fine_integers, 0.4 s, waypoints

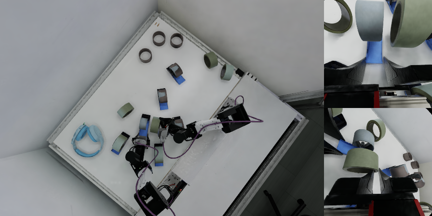R 296 -7 93, 90 27 -33, 41 -75 52, 14. L 325 133 23, 48 -78 -40, -85 -52 0, 54. Camera 292 -6 1184, 4 -6 -100, -78 -62 1
29596,-678,9278,22068,10273,17076,1437,32518,13286,2282,19740,-11046,12850,5446

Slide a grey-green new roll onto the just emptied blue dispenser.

30082,105,9532,22037,9981,17688,0,32543,13281,2308,19731,-11052,12867,2963
